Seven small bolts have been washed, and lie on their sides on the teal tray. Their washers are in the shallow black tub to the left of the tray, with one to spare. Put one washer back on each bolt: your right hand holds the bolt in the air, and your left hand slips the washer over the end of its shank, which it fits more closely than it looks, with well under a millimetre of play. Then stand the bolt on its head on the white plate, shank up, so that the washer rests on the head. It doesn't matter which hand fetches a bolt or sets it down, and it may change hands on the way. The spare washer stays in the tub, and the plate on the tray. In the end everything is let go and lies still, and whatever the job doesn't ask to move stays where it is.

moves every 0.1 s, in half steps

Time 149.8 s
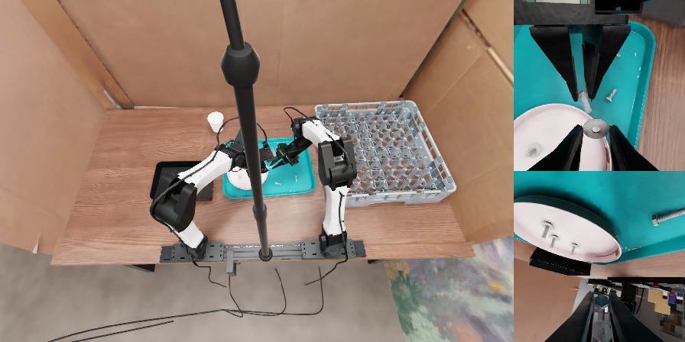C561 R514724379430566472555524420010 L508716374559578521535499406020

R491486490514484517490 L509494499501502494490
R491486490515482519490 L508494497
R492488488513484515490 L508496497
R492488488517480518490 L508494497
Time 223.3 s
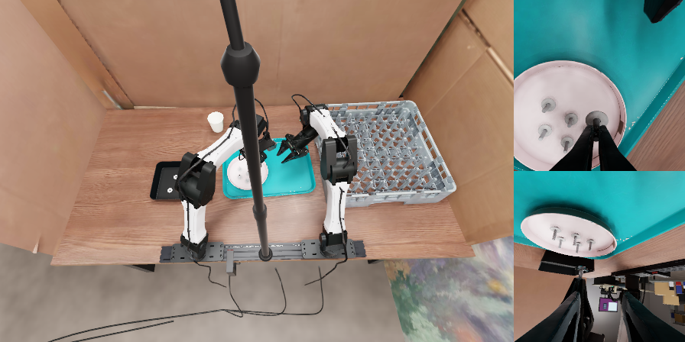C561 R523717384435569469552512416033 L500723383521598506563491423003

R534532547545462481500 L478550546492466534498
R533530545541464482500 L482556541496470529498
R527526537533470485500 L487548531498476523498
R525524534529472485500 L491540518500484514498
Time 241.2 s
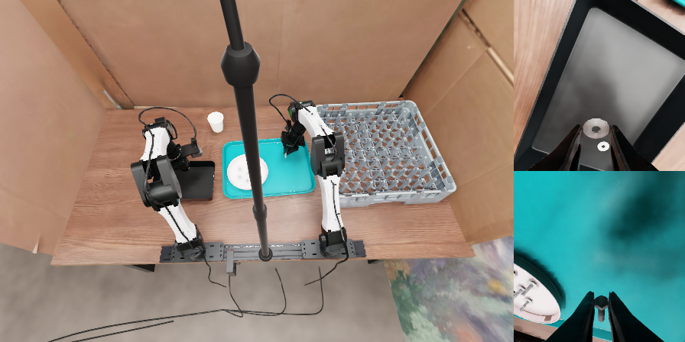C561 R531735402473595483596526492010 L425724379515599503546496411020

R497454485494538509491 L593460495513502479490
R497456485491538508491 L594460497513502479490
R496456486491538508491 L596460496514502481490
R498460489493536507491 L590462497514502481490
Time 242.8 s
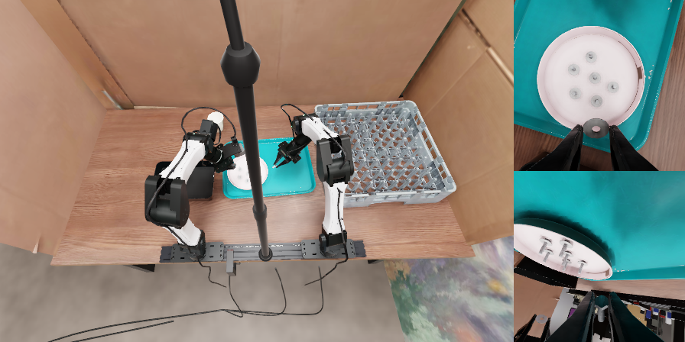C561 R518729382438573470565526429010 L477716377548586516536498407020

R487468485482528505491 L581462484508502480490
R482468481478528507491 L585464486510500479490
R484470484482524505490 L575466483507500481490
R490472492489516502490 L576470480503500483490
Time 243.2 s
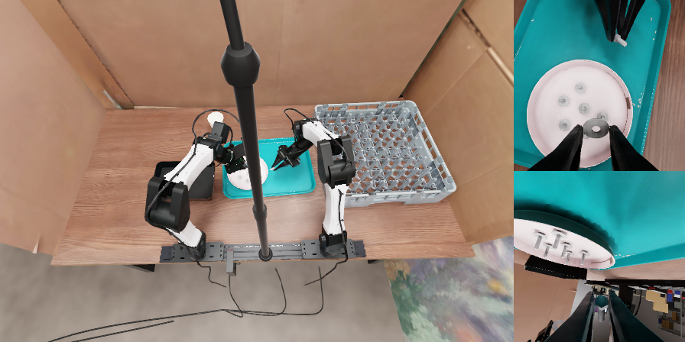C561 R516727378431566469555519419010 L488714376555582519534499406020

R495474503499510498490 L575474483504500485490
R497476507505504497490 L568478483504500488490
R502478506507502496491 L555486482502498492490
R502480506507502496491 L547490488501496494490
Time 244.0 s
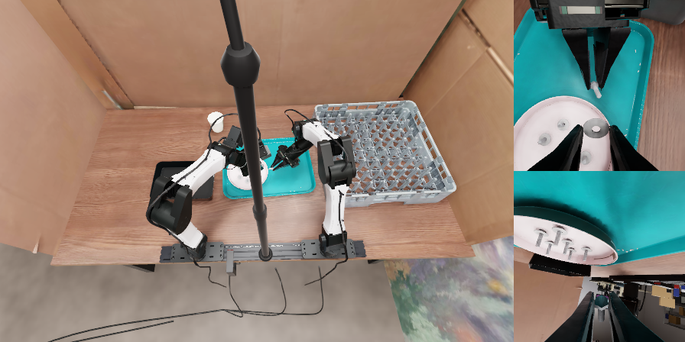C561 R515727378430564470552518417010 L504713374560577520533499406020

R504480507508500494490 L518504498
R503482508508500494490 L519504497
R503482508508500494490 L521504495
R503482508508500494490 L521504495
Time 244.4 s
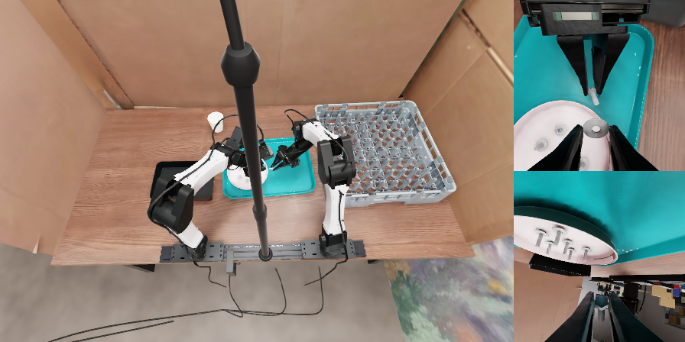C561 R515727378430564470552518417010 L506714374560577520534499406020

R504482507508500494490 L519504497
R504482507508500494490 L512502497
R504484507508500494490 L509500499
R504486507506500494490 L506498498
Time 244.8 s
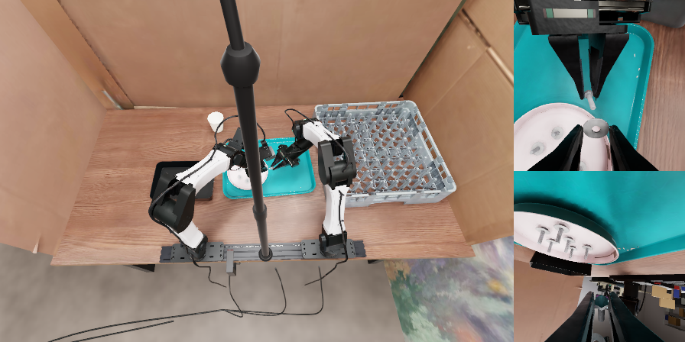C561 R515726378429564470552519417010 L507715374560577520534498406020

R504488507506500494490 L506498498
R503488508506500494490 L506498498
R503488508506500494490 L506498498
R503488508506500494490 L506498498
R504488509508500494490 L506498498
R506488508508500494490 L506498498
R506490508507500496490 L504498499
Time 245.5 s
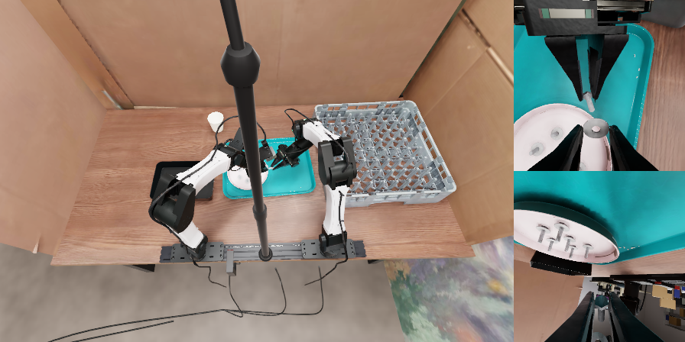C561 R514725378429565471552519417010 L508715373560578521534499406020

R504492507506500494490
R506494508506500494490
R506494508506500494490
R506494508506500494490
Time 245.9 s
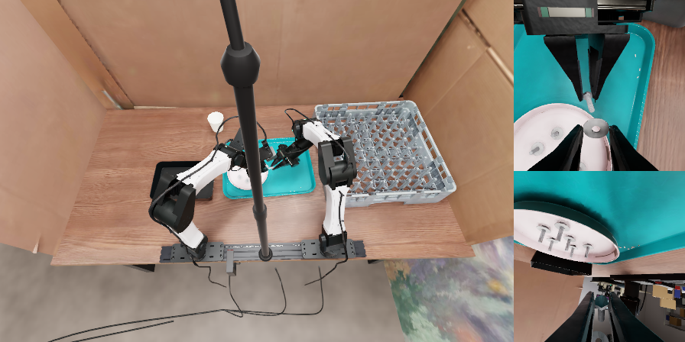C561 R514725378430565471552518416010 L508715374559578521535499406020

R506494508507500496490
R506494508507500496490
R504494507506498494490
R504494507506498494490
R506494508507500496490
R506494508507500496490
R506494508507500496490
R504492507506500494490
R506494506506500494490
R504494507506500494490
R504494507506498494490
R506492506507498496490
R506494508507498496490
R506494508507500496490
R506494508507500496490
R506494508507500496490
R506494508507498496490
R506492506507498496490
R506494508507500496490
R506494508507500496490
R506494508507498496490
R503496505505500497490 L496502498499500503490
R502498506503500498490 L491506497496498505490
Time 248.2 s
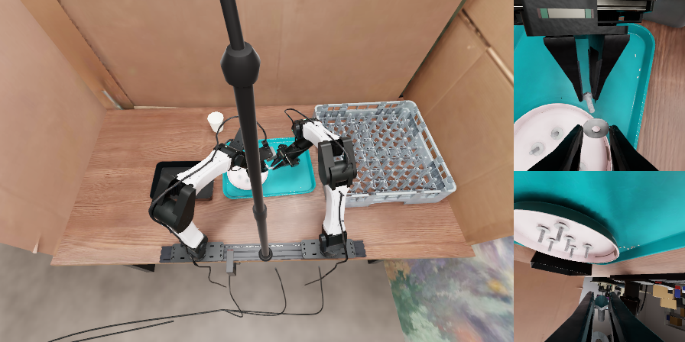C561 R514725378430565471552518416010 L508715373559578521535499406020

R501500502500500500490 L488508496497496507490
L489506498497496507490
L492504498
L493502497
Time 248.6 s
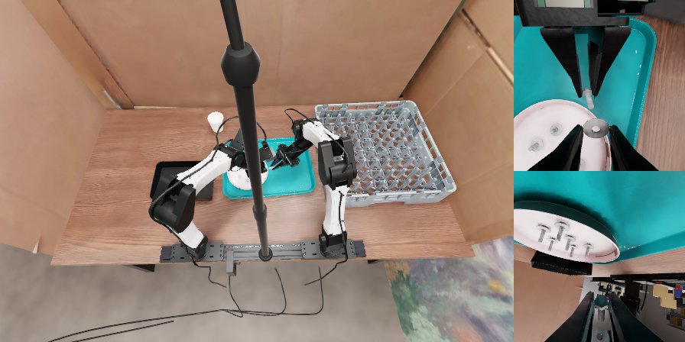C561 R514725378429565471551518416010 L507715373557579521535499406020

R502500503 L494502499
L494500499
R502500503 L494500499
R501500504 L494500499
R501500504 L494500499
R501500504 L494500499
R501500504
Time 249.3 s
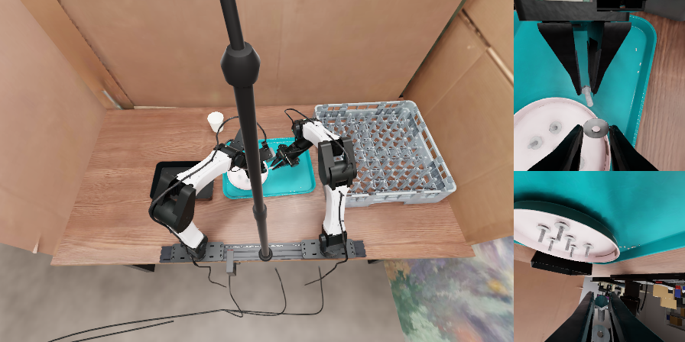C561 R514725378429565471551518416010 L507716373556580520536499407020

R501500504
R502500503
R502500503 L501496502
R501500504 L501496502
R496490501508494509490 L508490504504502495490
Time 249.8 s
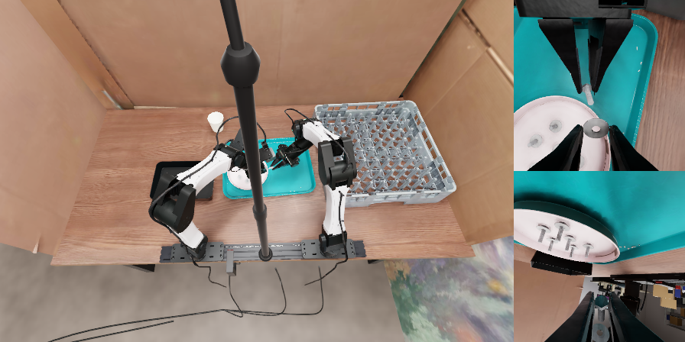C561 R514725378429564471552519416010 L506716373556580520536499407020

R489482498514486517490 L516484506505504489490
R485478496518482524490 L516484506505504489490
R485476496520482525490 L513488501502504492490
R488478496518484524490 L509490499501504494490
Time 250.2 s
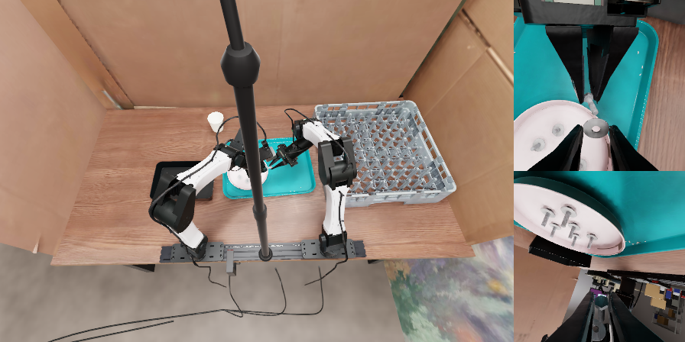C561 R513723378426560470555530422010 L507715374557579522536500407020

R488478496521482524490 L509490499501504494490
R489480495526480524490 L509490499501504494490
R491482497530478523490 L509490499501504494490
R493486497532476522490 L509490499501504494490
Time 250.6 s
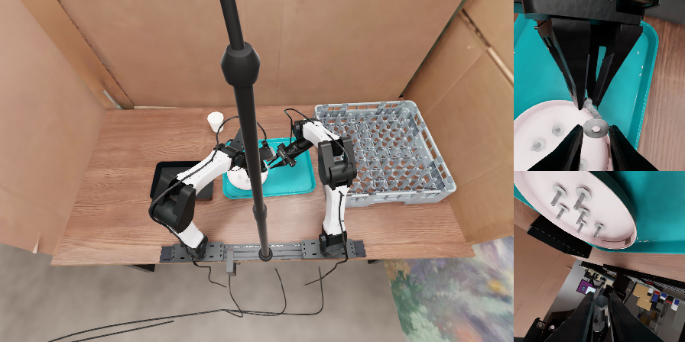C561 R511720377422555470558545432010 L507715374557579522536500407020

R496490498523482516490 L509490499501504494490
R497492499517488510490 L507492500501504494490
R498494501509494506490 L507492500
R498496501505498504490 L504494502
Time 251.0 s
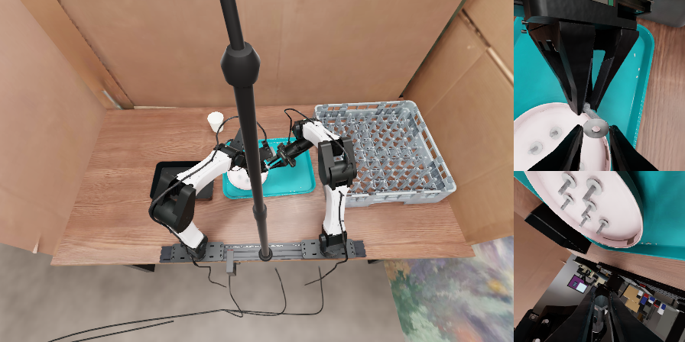C561 R511720377422554470560552439010 L508715373559578521535498406020

R498496501 L502494503
R500496500 L502494503
R500496500 L502494503
R500496500 L502496503
R500496500 L502496503
R500496500 L502496503
R500496500 L502496503
L501496504
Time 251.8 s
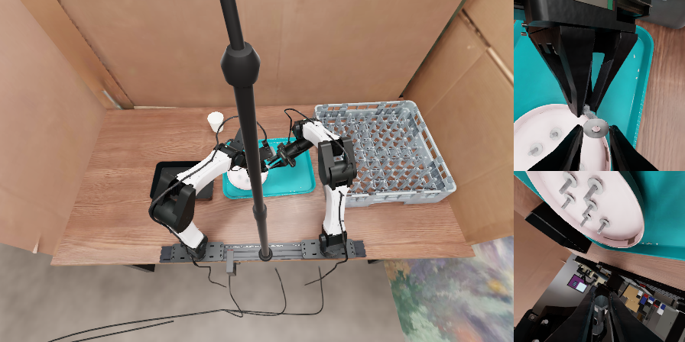C561 R511720377421554470560553440010 L508714373559578521535498406020

hold
hold
hold
R497494499499500503490
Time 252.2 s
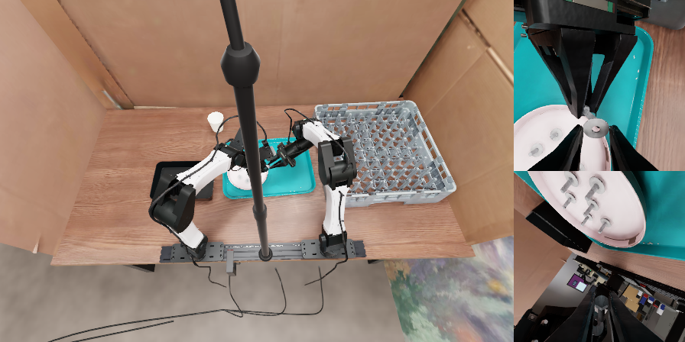C561 R511719377421553470559554440010 L509714373560578521535498406020

R496490501497502507491
R496492501487508502491
R496494501478514496491
R498496501469520490491
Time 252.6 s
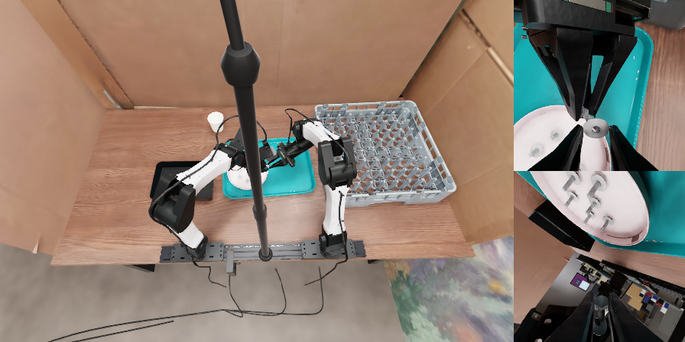C561 R510719377420552470558551436010 L509714374560577521534499406020

R498496501462524490490
R498496501459526489490
R498494501458526487491 L499504498
R497494499456526489491 L499504498
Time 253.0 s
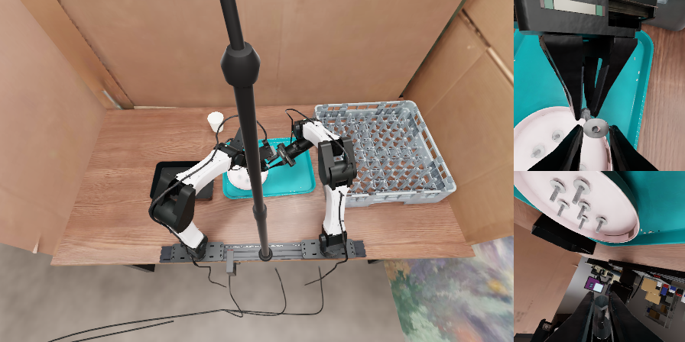C561 R511719377421553470553536424010 L509714374560577521534499406020

R496492501456528489491 L498504497
R497492499459526489491 L499504496
R498490497460524491491 L499506496
R499490491460522491491 L499504498
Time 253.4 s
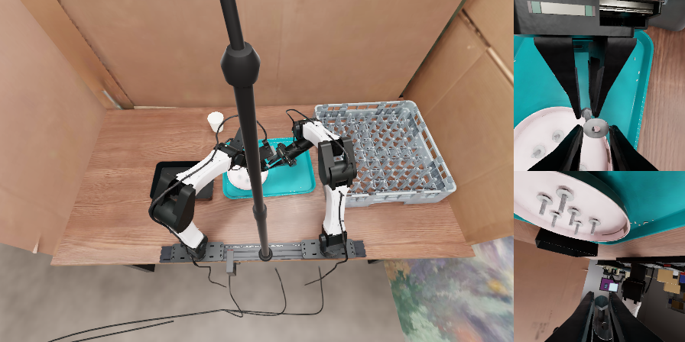C561 R511719377421553469547519414010 L509713374560577521534499406020

R500488486459520489491 L499504498
R500488486463518491491 L499504498
R497486485463518491491 L499504498
R494482484459518494491 L497504499
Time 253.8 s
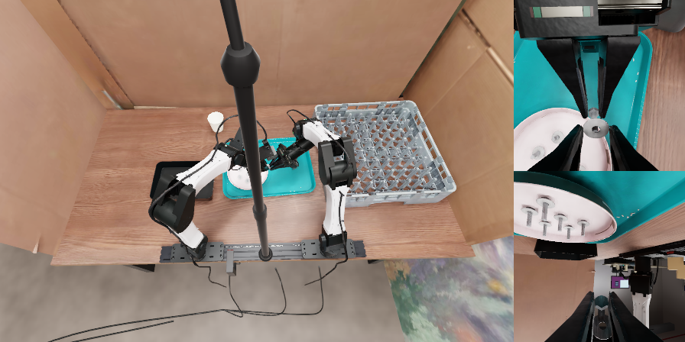C561 R512719375422553466541502409010 L509713374561577521534499406020

R494482487465516495491 L497506499
R491484494476512500491 L497506499
R490484499485510503491 L497508499
R490484499489508505490 L497508499
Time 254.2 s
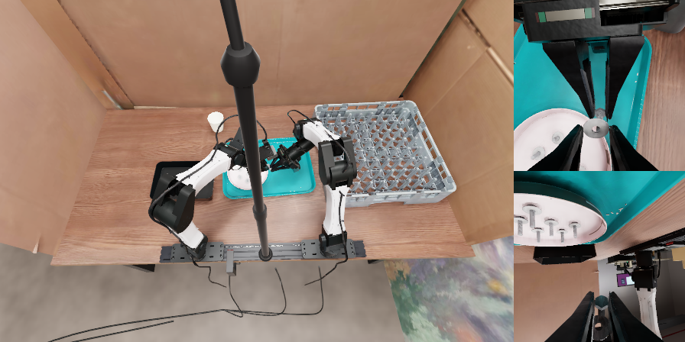C561 R512719373423553465538493408010 L509713374561576521534499406020

R488486501489506505491 L497508499
R488486501492506506491 L497508499
R488486501492506506491 L497508499
R490486499492506506491 L497508499
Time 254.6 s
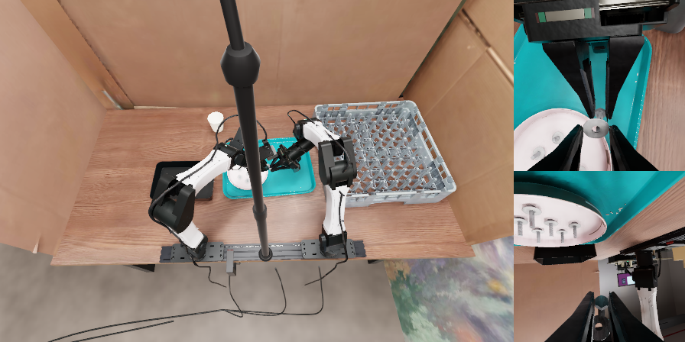C561 R512719373423553464537492407010 L509713374561576521534499406020

R490486499492506506491 L497508499
R490486499492506506491 L497508499
R490486499492506506491 L497508499
R490486499492506506491 L497508499
R490486499492504506490 L497508499
R490486499493504507490 L497508499
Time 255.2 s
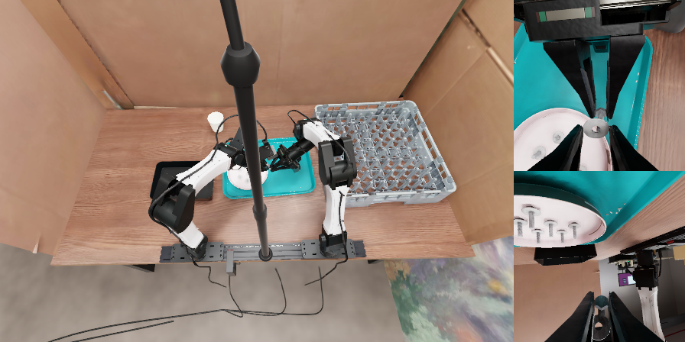C561 R512719373423553464537491407010 L509713374561577521534499406020

R495496503498502501490 L497506499
R500506507502500496490 L499506498
R504512507506498491491 L499506498
R508518509508496487490 L499506498
R511520512518490488490 L502506496
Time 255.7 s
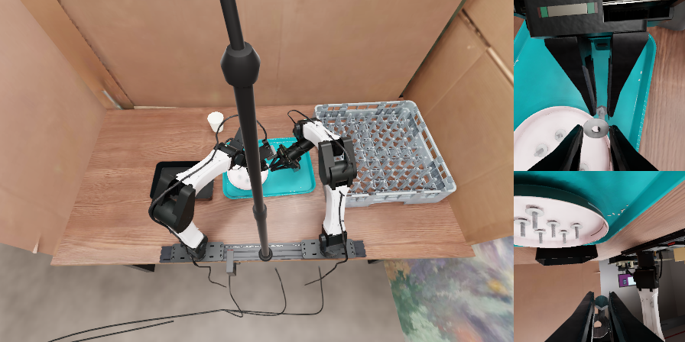C561 R512719374423554465537493407010 L509713374559577522535501406020

R514522517528484488490 L502506496
R512518514524486489491 L504504495
R512516514528484491490 L504504495
R512516518530482492490 L504506495
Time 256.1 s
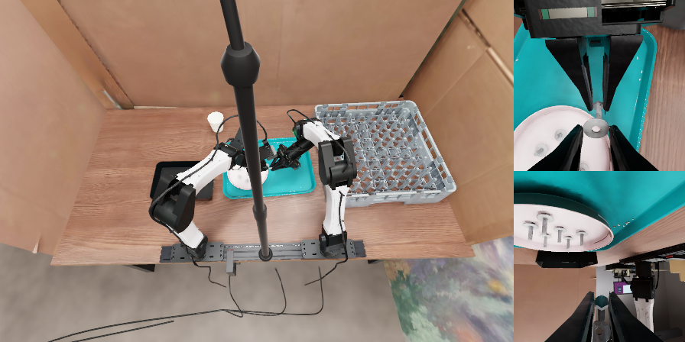C561 R513721376425558467541501409010 L509714374559578522535501406020

R512514518530482492491 L504506495
R512514518533482492490 L504506495
R513512523535480491491 L504504495
R513510520533482492491 L504504495
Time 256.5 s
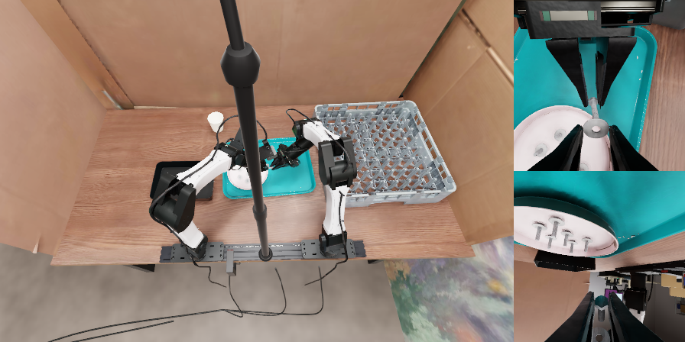C561 R514723377427562469547512413010 L509714374559578522535500406020

R511506517526486492491 L504504495
R509504513519490492491 L504504495
R508502509513494491490 L504504495
R508500509512494492491 L502504496
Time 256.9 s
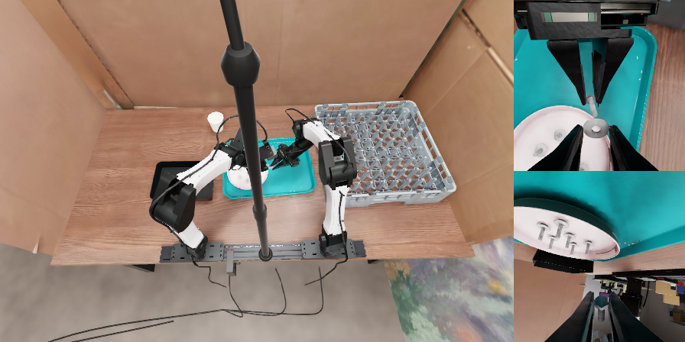C561 R514724378428563470550517415010 L509714374559578522535500406020

R508500509512496492490 L502504496
R508500509512496492491 L502504496
R507500507509496492491 L502502496
R507502507509496492491 L502502496
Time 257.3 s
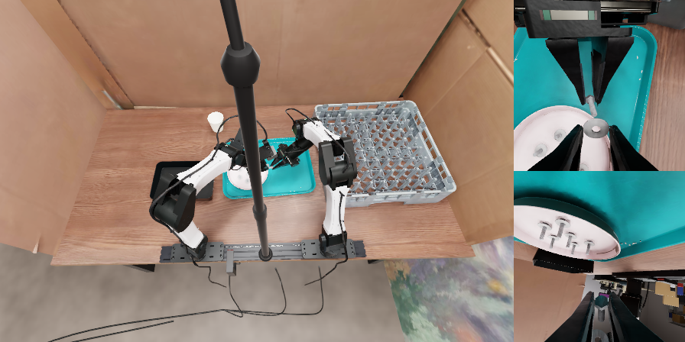C561 R514724378428563471550518415010 L509714374559578522535500406020

R507502507509496492491 L502502496
R507502507509496492491 L501502494
R507502507509496492490 L502502496
R507502507509496492491 L502502496
R507502507509496492491 L501502494
R504500507507496493490 L501502494
R503498508507498496491 L502502496
